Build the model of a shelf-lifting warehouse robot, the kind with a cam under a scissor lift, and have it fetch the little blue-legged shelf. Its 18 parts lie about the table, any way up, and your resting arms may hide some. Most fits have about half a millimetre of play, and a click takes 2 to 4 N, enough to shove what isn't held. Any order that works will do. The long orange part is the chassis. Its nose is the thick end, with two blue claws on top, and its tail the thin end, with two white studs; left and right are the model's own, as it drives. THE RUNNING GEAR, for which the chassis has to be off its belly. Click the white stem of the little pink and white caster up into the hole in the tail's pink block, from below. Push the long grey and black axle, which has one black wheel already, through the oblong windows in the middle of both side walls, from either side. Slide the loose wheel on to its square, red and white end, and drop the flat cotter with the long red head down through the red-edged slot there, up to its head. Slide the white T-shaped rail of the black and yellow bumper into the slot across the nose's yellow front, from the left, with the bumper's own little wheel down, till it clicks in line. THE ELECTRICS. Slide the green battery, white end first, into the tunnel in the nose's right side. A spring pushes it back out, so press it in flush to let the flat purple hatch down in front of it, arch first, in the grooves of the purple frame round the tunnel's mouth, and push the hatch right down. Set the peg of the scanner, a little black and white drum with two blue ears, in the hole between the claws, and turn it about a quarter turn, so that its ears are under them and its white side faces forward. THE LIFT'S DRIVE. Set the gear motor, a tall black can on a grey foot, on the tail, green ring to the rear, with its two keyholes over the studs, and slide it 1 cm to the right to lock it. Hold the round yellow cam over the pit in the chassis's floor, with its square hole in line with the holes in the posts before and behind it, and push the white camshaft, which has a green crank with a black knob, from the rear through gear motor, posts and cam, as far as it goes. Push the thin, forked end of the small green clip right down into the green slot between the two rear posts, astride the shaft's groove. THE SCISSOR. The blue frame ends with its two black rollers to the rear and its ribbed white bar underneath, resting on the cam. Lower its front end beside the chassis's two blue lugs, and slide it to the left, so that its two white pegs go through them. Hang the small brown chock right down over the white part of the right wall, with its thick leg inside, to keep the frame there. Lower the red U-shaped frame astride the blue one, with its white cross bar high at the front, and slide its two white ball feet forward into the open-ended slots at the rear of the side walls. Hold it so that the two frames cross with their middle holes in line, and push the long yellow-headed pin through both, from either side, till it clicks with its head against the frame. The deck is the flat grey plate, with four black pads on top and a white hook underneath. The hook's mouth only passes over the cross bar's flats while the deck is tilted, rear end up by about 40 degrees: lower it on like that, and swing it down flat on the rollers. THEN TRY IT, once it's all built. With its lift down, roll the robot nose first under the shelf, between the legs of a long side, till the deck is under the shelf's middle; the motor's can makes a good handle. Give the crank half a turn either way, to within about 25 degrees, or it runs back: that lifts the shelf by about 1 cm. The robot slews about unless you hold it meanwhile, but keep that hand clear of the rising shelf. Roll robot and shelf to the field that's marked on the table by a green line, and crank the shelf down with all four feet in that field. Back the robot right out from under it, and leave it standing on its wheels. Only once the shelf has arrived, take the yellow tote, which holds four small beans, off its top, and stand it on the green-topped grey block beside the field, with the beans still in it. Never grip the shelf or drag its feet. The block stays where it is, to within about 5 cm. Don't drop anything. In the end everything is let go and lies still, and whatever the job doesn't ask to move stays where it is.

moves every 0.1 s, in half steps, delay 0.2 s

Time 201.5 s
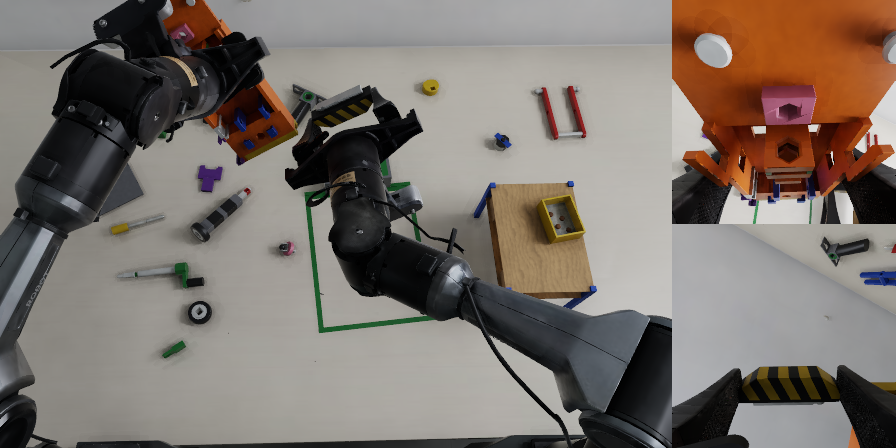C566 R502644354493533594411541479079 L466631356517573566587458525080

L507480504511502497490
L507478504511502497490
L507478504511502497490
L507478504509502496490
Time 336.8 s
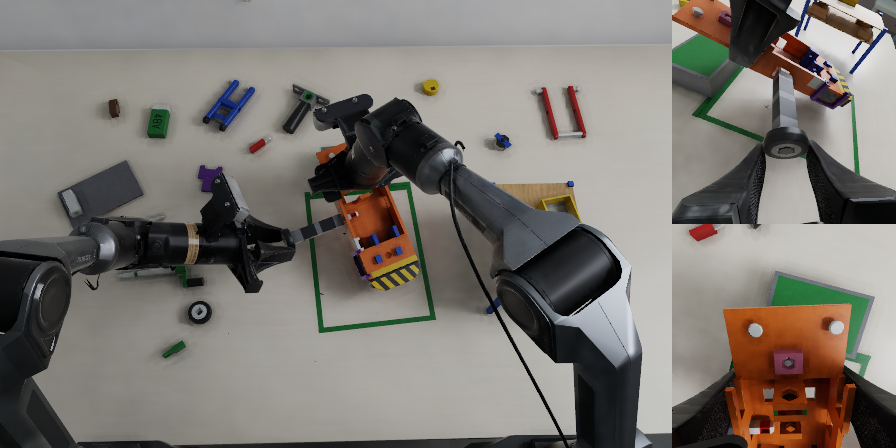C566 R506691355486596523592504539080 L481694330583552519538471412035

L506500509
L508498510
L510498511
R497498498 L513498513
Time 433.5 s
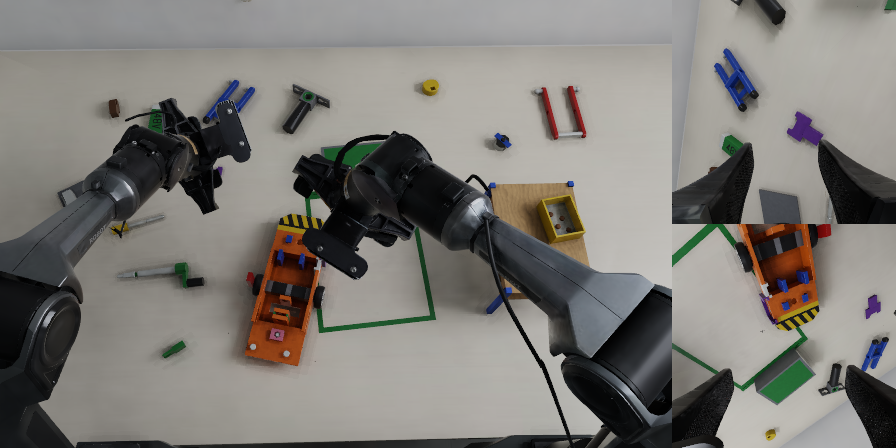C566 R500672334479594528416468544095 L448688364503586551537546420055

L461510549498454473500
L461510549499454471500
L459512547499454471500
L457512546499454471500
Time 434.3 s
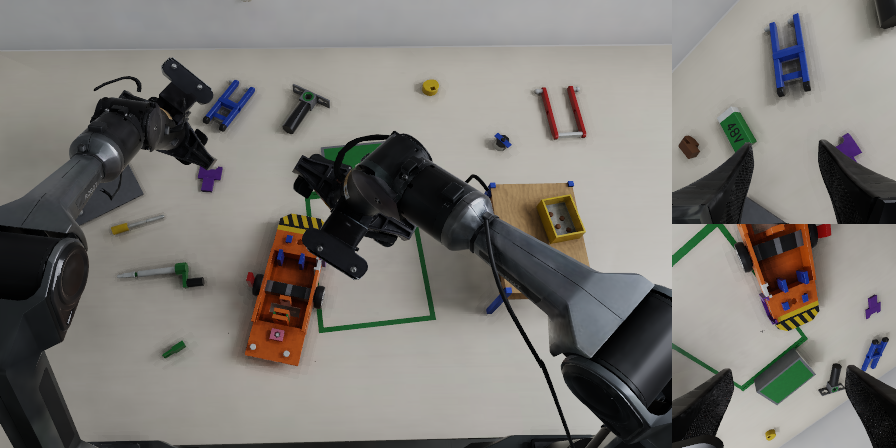C566 R500672334479594528416468544095 L436694379503587550581528448055

L453512542500456474500
L455512535501458475500
L464508527501468479500
L469504523502472482500
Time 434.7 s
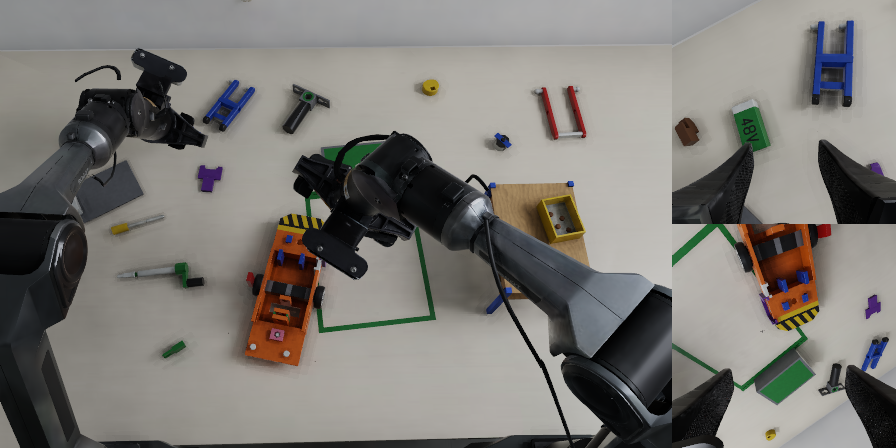C566 R500672334479594528416468544095 L430697385503587550594515468055

L472500523502476485500
L476500520501478487500
L478500517500482488500
L483498513501486491500
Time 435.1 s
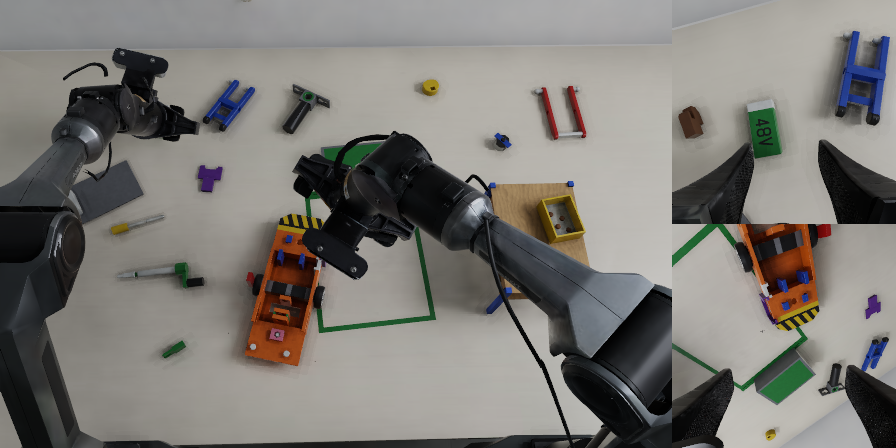C566 R500672334479594528416468544095 L426699388503586550598507482055

L484498511500488493500
L481498512501486491500
L480498513501484491500
L481498512503486492500
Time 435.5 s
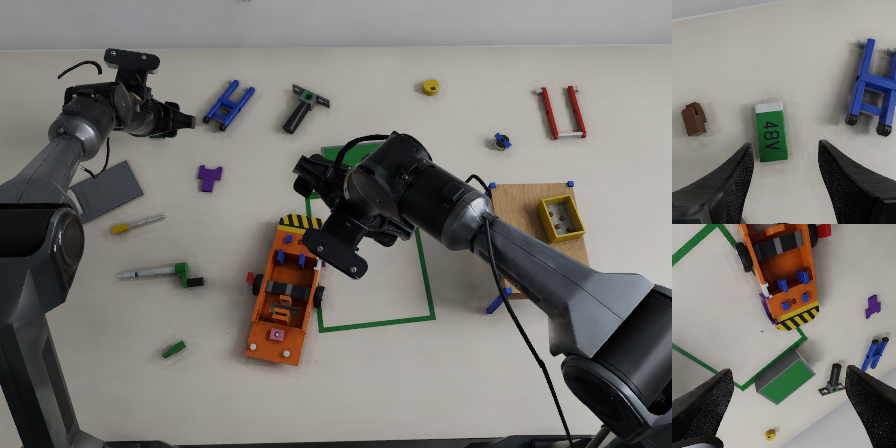C566 R500672334479594528416468544095 L424701390503587550599503488055

L485494509501490494500
L490492508502494497500
L491490506502496497500
L491490506
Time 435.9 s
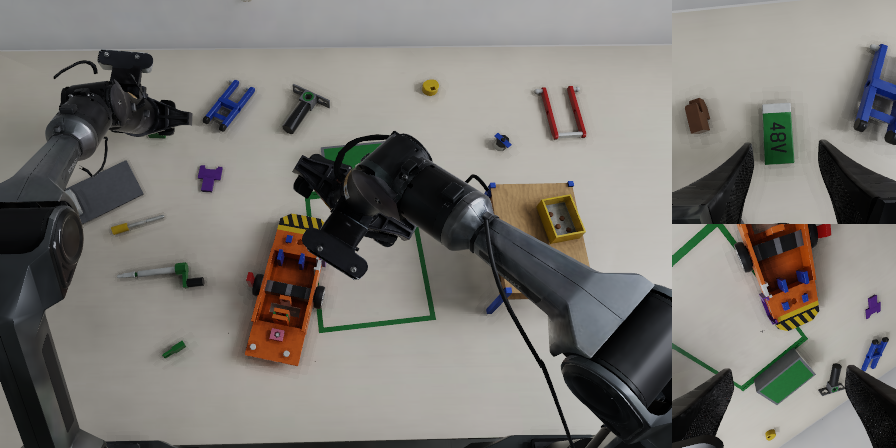C566 R500672334479594528416468544095 L422701390503587550600500493055

L491492506
L494494506
L496496502
hold
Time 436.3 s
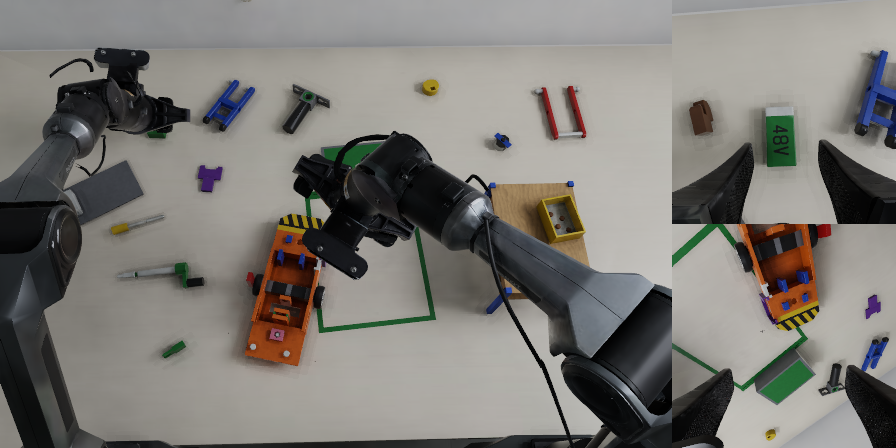C566 R500672334479594528416468544095 L421701391504586551600499494055

hold
hold
hold
L502510504497500501493
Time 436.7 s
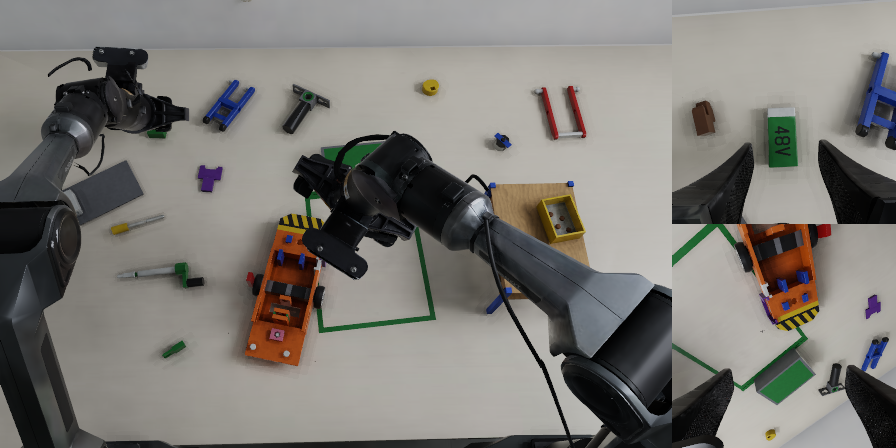C566 R500672334479594528416468544095 L421700391504586551600499494055

L502518508494500501493
L501526510492500502500
L499530509491500504500
L500520504493500503500
L500518504
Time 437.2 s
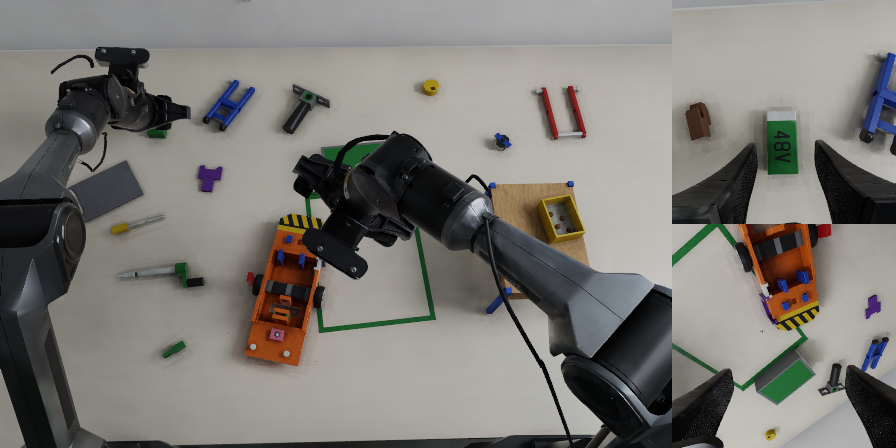C566 R500672334479594528416468544095 L421703393504587548600498495049

L500516507
L499516509
L499516509
L499514509
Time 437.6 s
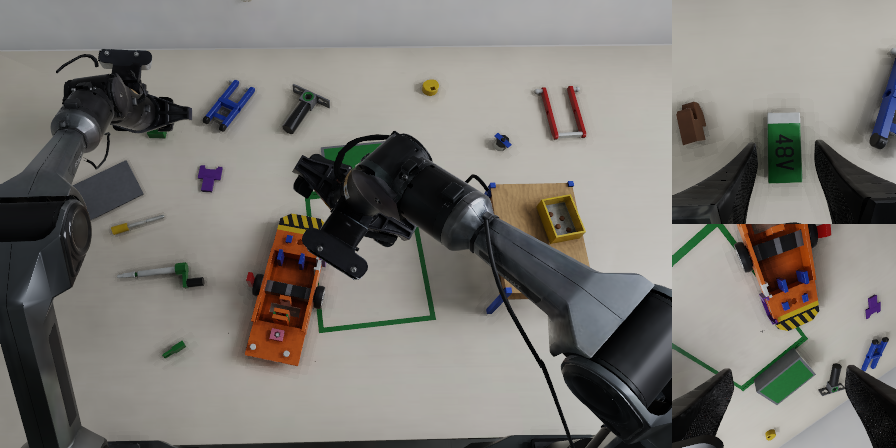C566 R500672334479594528416468544095 L421706394504588547600498496049

L499512509
L500512507
L501508506
L501504503
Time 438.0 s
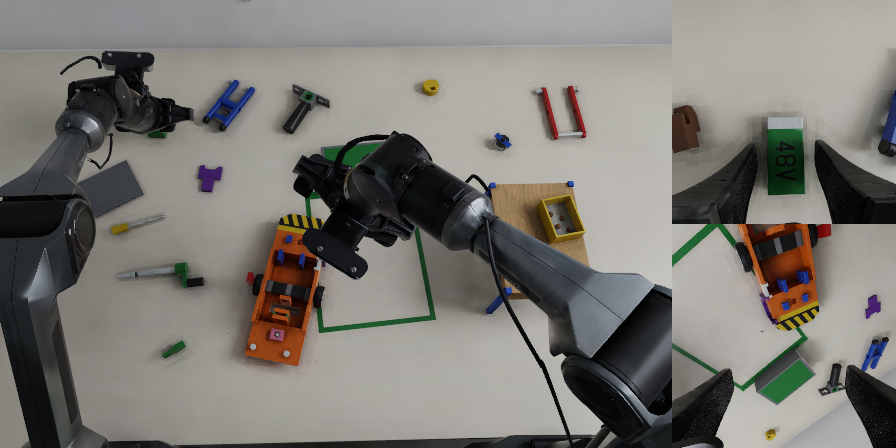C566 R500672334479594528416468544095 L421709395504589546600498496049

L501500503502502504460
L501498503502502504460
L501498503502502504467
L501498503502502504473
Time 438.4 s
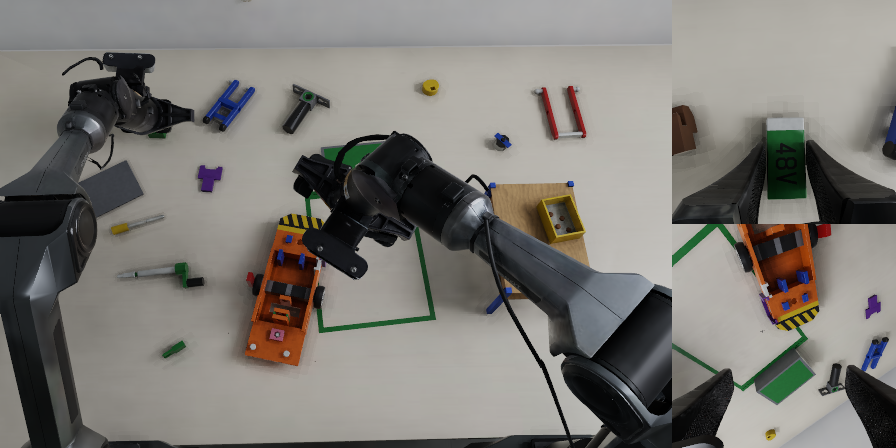C566 R500672334479594528416468544095 L421710395504589546600498496032

L501498503501502503473
L503498502502502501473
L503498502
L503498502
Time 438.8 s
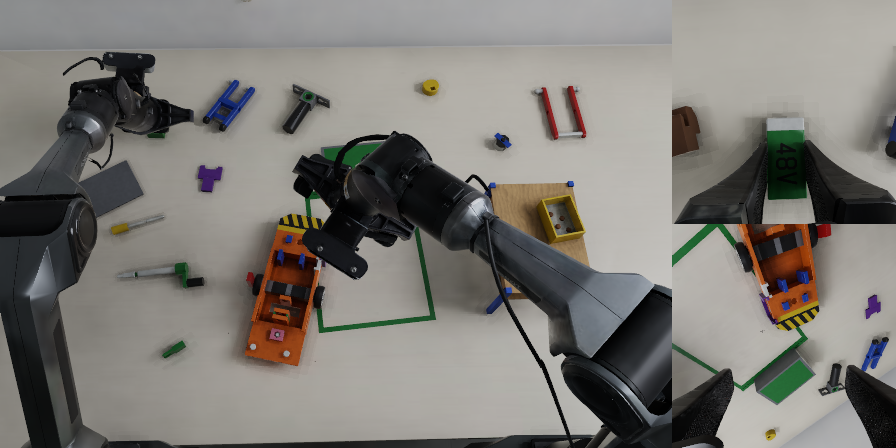C566 R500672334479594528416468544095 L420710395503589546600499496029

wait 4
L500492500
L499484502
L508468495498496499490
L516450489498494499490
L537446474497486498490
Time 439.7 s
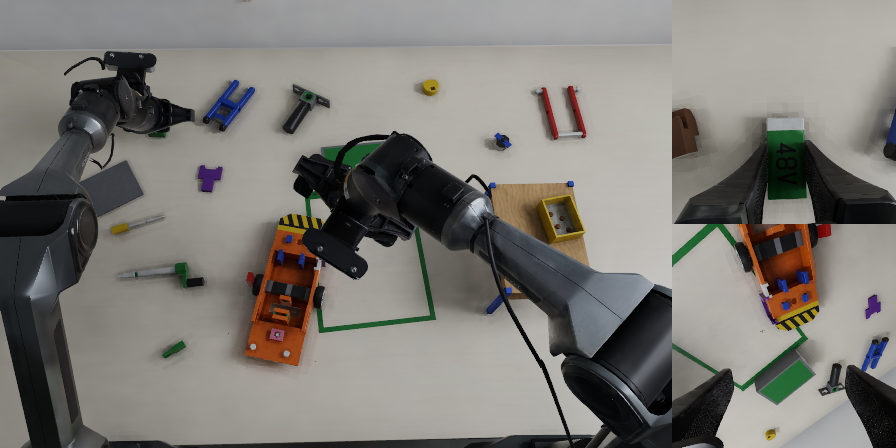C566 R500672334479594528416468544095 L421709396503589546600499496029

L552452457494478499490
L559468447491476499490
L560484438490474501490
L555492433490472501490
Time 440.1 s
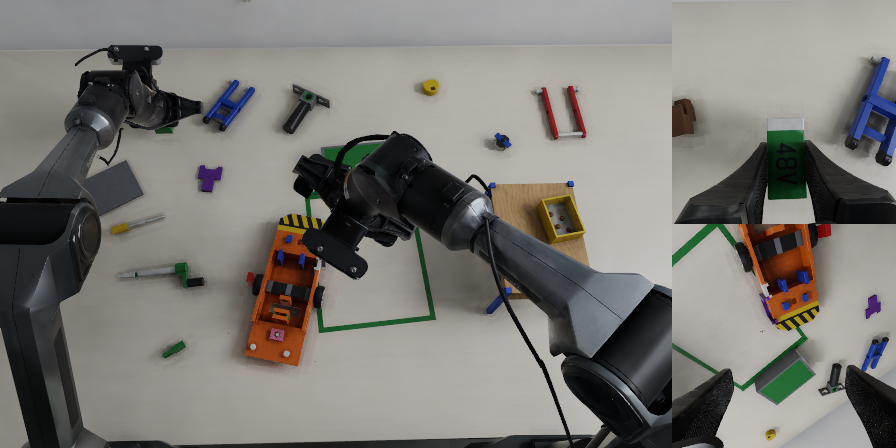C566 R500672334479594528416468544095 L427702392500589546600499503029

L548494438493472500490
L544494433494472501490
L541496429496472502490
L537498433498474503490
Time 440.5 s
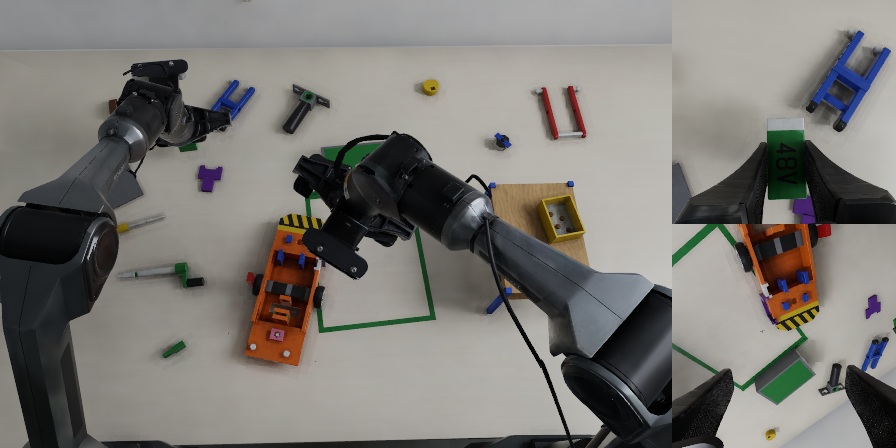C566 R500672334479594528416468544095 L437701382494591541599500516029

L537496433502476504490
L536496431505476503490
L532494437505478503490
L530494436508478503490
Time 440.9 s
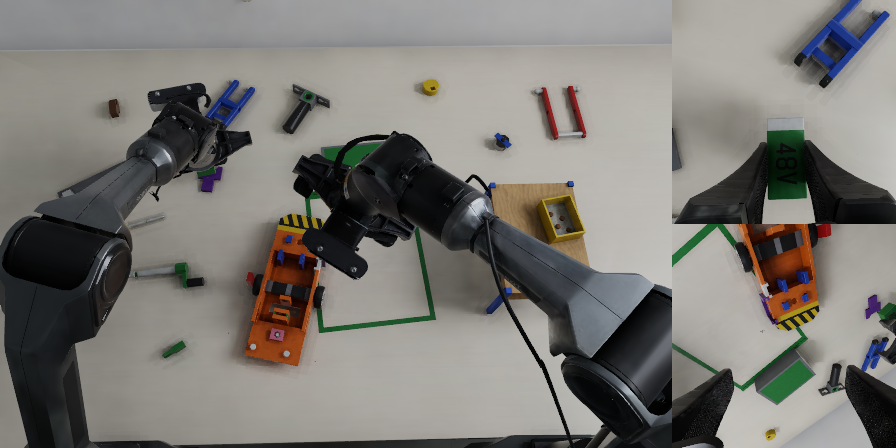C566 R500672334479594528416468544095 L444702371486591539596502529029

L528496432509478501490
L522496438509480501490
L519504434509482501490
L517510431509482501490
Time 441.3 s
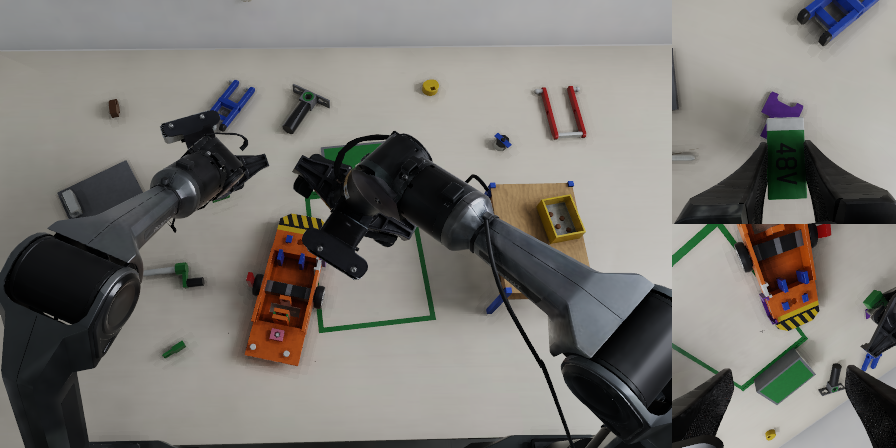C566 R500672334479594528416468544095 L450702359481590540592503539029

L513512433509484501490
L510520443507488500490
L504526451507490500490
L499524471506494499490
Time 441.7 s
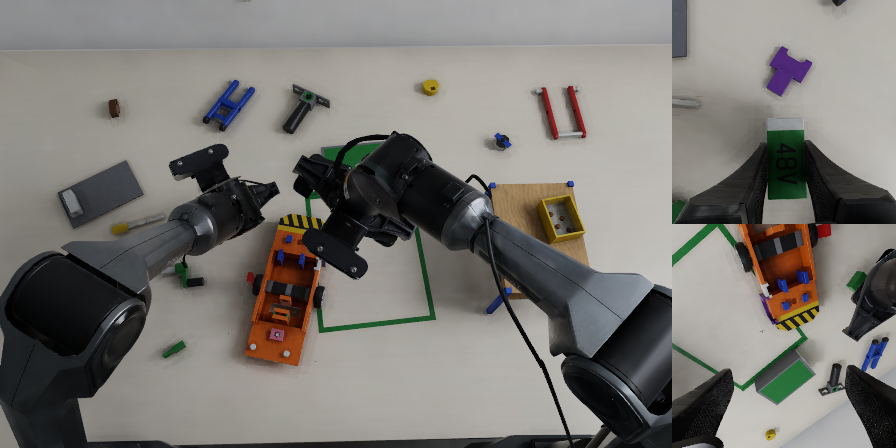C566 R500672334479594528416468544095 L454705348477588541589502546029

L497520486504496500490
L496508500
L493504500
L492506497498496503516
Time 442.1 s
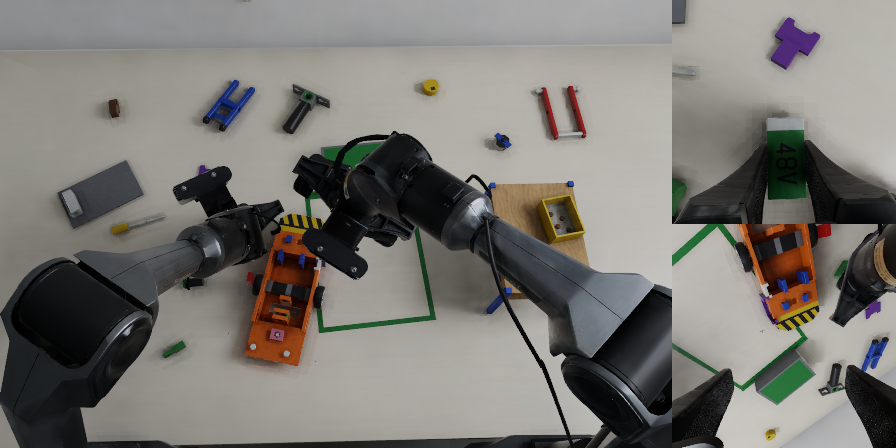C566 R500672334479594528416468544095 L455708343478587544588498548029

L490506496498498503516
L492506497498498503514
L492504497
L492504497
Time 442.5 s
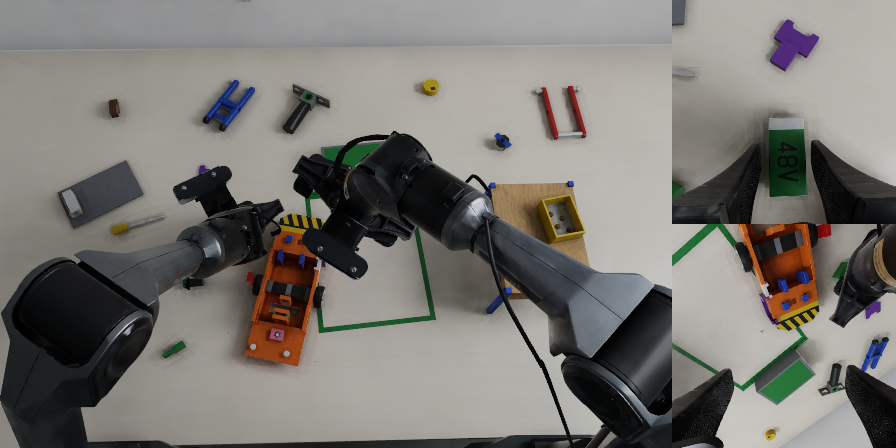C566 R500672334479594528416468544095 L455708344478587544588498548043

L494502499
L494500499
L497494498
L500490496
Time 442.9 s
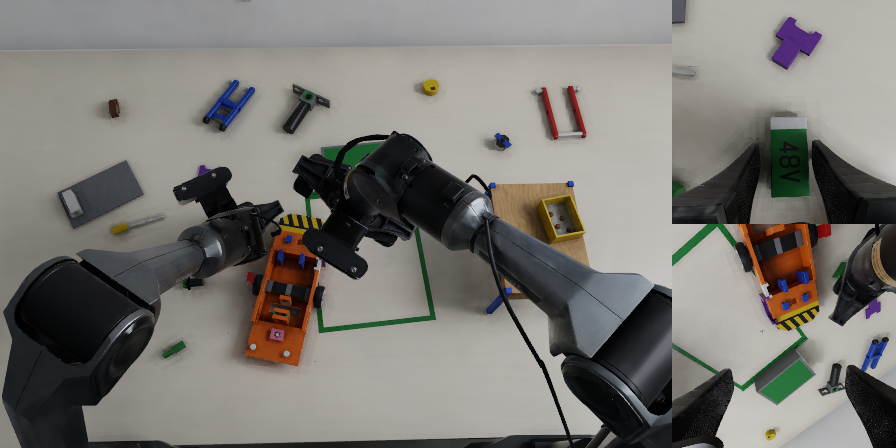C566 R500672334479594528416468544095 L455709343477587543587499548044

L507468485
L516448474
L516440474
L513446480
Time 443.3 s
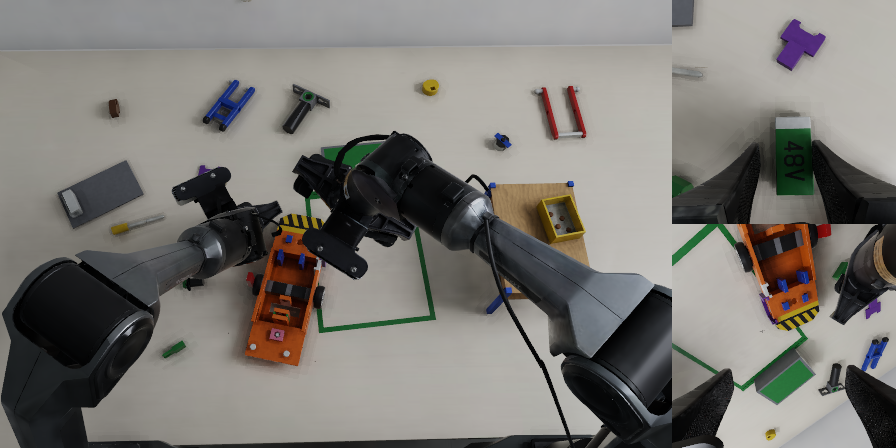C566 R500672334479594528416468544095 L454707342475587543587500549044

L509448482
L509442485
L513430487
L515424488
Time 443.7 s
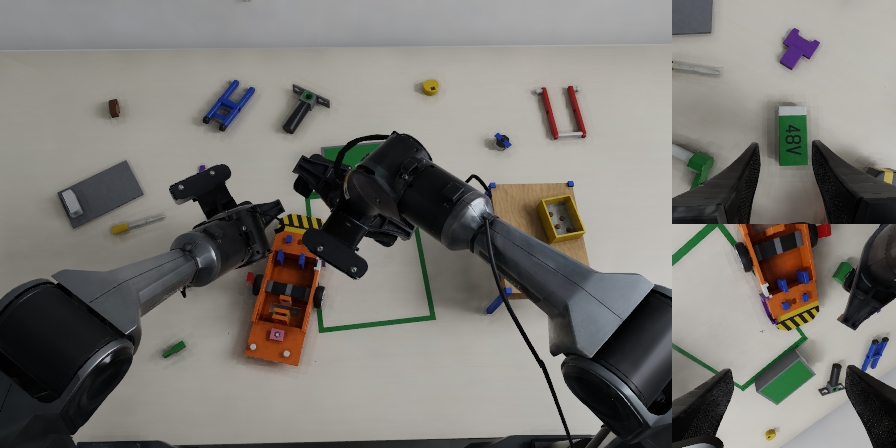C566 R500672334479594528416468544095 L456699339475587543587501549044

R494504501499506502500 L494420501508494495500
R489508503498514503500 L473422514514488492500
R487508502497514505500 L468434518514488492500
R483512504497518505500 L456436522517486492500
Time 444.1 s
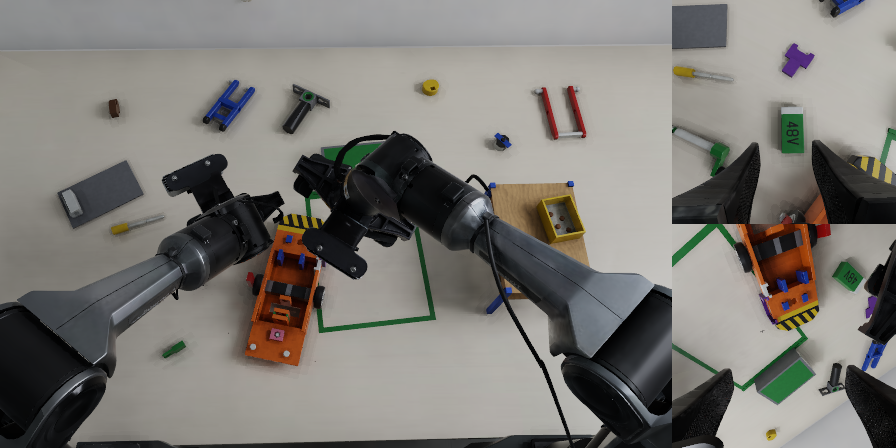C566 R500672334479594528417468545095 L456689338474586544586500550044

R478512505497520505500 L446434526520484494500
R475512506497524508500 L438430528522482495500
R472512506496526510500 L429430527524480496500
R471512508496528510500 L427434523524480496500
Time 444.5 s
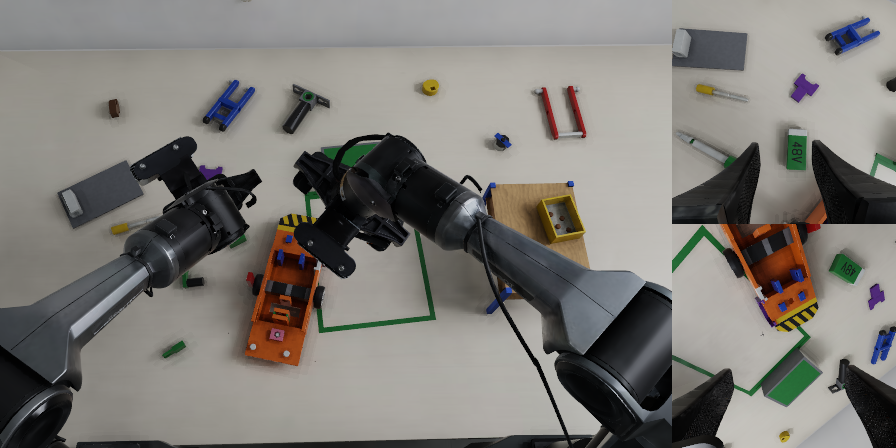C566 R499674335480594529423467555095 L449680341474584548582493557044

R470512510498528511500 L425436522524480496500
R469514509497532512492 L424438516524480496500
R467516508497534512492 L423438514524480496500
R470512507498528511495 L440448510520484498500
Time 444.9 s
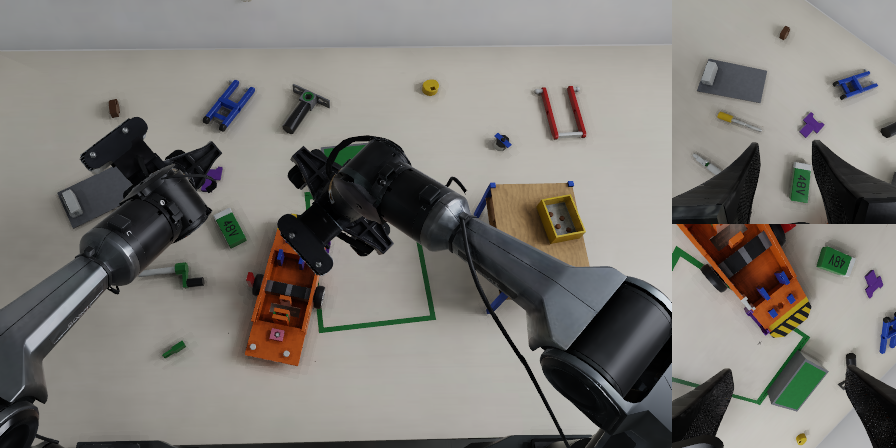C566 R496676335481594530435465567093 L437670344469578554574484565044

R467514508497532512493 L446452507518486497500
R464516508496536514493 L447454505517488499500
R460518508497542517489 L463466503513492498500
R460520508496544518492 L480476502510496499500
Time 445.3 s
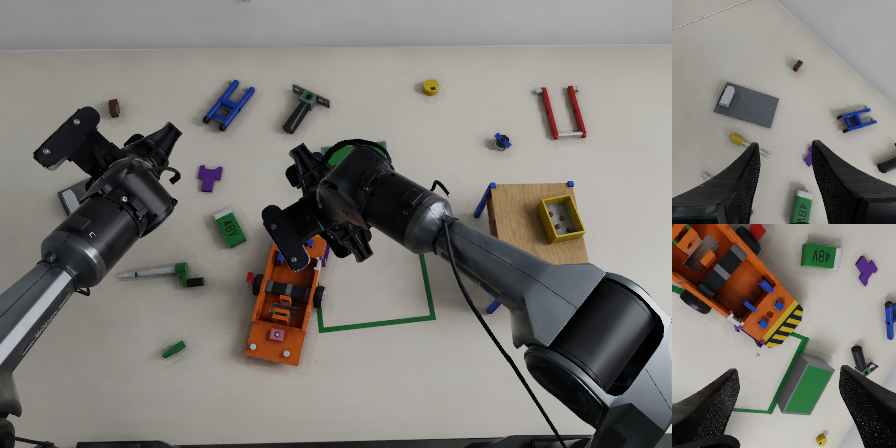C566 R493678336481593531450464579083 L427663346464573558567478571044

R458520507496544518489 L494486501506500499500
R458520507495544520493 L497490501
R457520504496542521490 L497490501
R457520504496542521493 L497490501
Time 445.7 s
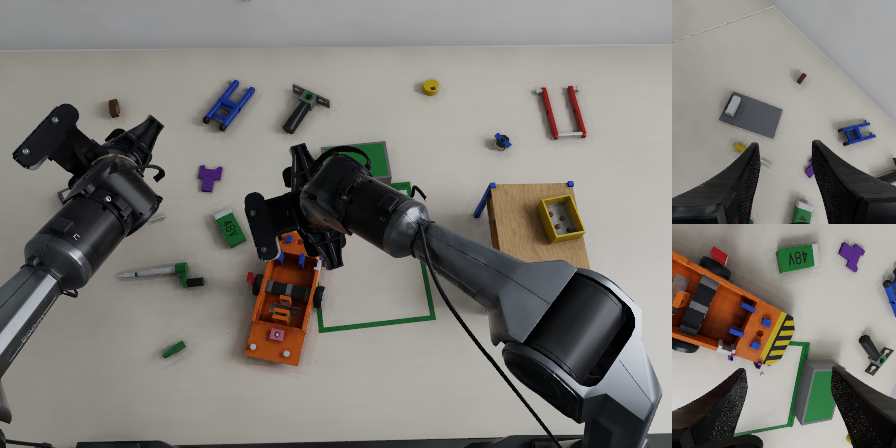C566 R488681337482593533474463589069 L424661346462572558564475572044

R456520503496542521489 L499490502
R456520503496542521492 L502494504
R456520503496542521490 L502498504
R457522501496542521493
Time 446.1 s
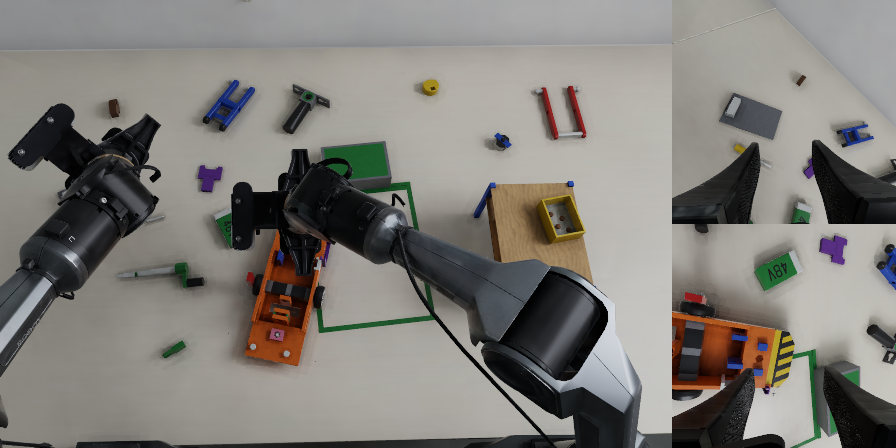C566 R483685337481592535501464593056 L423660346462571559564474572044

R455522500495542523500
R455522500495542523500
R454520498494542525500
R454520498494540525500
